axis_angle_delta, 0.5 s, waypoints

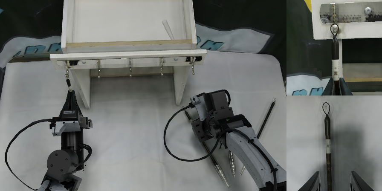R 401 -188 53, 32 15 -93, 41 -91 0, 35. L 420 191 263, 97 5 25, 5 -100 -2, 7. Camera 79 3 1058, 39 0 -92, -1 -100 0

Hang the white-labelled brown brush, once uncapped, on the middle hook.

right position: 0.4 0.6 -0.4; rotation: 0.09 -0.12 0.99 0.5; gripper: 3.5
left position: 0.0 0.0 0.0; rotation: -1.00 -0.02 -0.02 0.1; gripper: 0.0
